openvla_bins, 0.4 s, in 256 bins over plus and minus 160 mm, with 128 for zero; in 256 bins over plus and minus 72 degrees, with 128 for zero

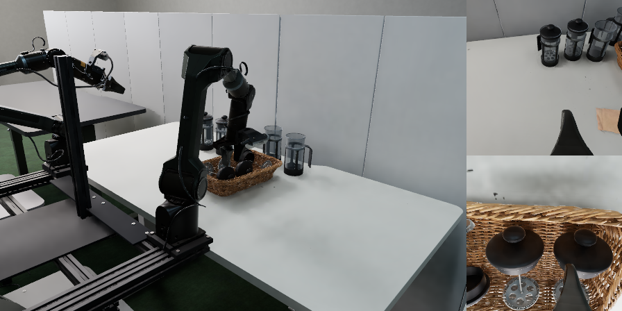R -5 13 1206, -13 87 48, -71 25 -65, 43. L -400 -233 1328, 68 31 67, 59 30 -74, 42. Camera 558, 1 -94 -35

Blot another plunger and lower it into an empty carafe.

128 128 128 128 128 128 110 128 128 128 128 128 128 110
